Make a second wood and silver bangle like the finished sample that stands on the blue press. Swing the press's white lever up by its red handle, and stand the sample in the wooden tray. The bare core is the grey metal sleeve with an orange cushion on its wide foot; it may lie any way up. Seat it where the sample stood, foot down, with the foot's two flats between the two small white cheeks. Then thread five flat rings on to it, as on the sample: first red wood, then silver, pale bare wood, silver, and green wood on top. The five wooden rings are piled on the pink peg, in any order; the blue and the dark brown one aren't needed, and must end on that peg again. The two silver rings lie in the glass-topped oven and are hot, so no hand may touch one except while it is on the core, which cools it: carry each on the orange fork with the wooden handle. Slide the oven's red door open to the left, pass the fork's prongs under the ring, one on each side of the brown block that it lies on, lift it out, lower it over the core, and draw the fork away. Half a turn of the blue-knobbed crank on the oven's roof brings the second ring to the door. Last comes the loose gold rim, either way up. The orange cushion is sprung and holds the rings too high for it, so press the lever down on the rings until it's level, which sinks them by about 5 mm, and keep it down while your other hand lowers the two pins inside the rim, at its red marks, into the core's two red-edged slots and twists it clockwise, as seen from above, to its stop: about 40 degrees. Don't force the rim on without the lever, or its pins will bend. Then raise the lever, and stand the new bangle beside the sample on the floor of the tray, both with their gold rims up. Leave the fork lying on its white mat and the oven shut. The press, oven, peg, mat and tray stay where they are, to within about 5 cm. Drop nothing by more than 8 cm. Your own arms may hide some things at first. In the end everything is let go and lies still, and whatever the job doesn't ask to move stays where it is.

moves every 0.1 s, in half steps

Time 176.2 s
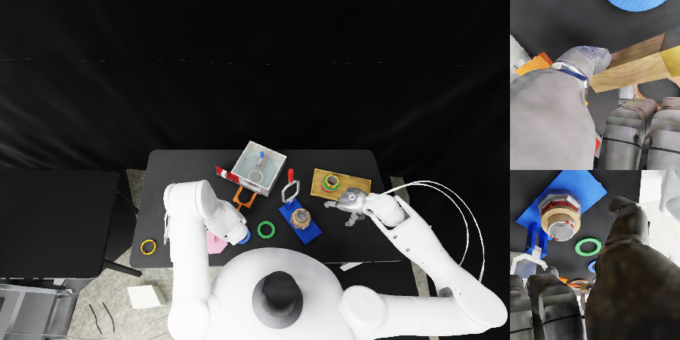C563 R581763338500600501566501425085e638701255 L474806345530595506412525541019e456681321

L506514518
L505510509
L504508512502500499500
L508512519
L506508511
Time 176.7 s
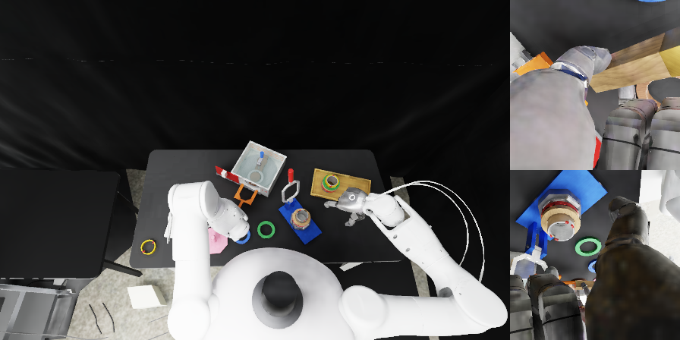C563 R581763338500600501566501425085e638701255 L475809350530595507412525541019e458684322

L507504512
L512502521
L510500520
L510500520
L512500521
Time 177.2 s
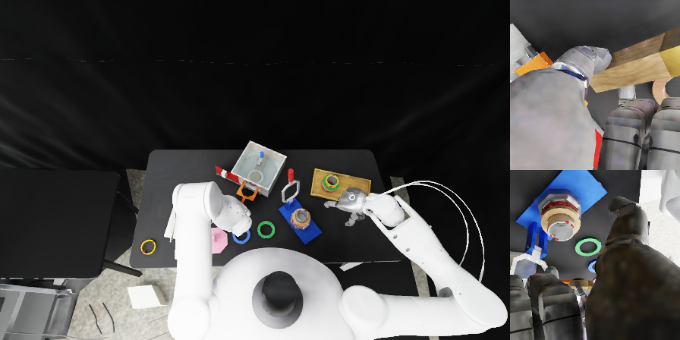C563 R581763338500600501566501425085e638701255 L478809355530595507412525541019e461685322

L510500520
L510502520
L510502523e497510502
L510500520e491510502
L510500520
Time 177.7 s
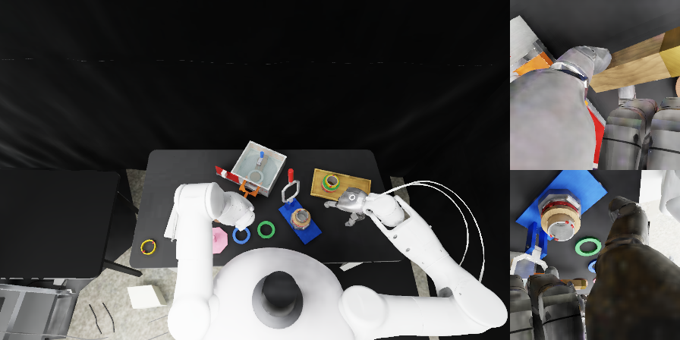C563 R581763338500600501566501425085e638701255 L480809361530595507412525541019e462687322

L511500524
L510500520
L510500520
L510500523
L510500520e498510501
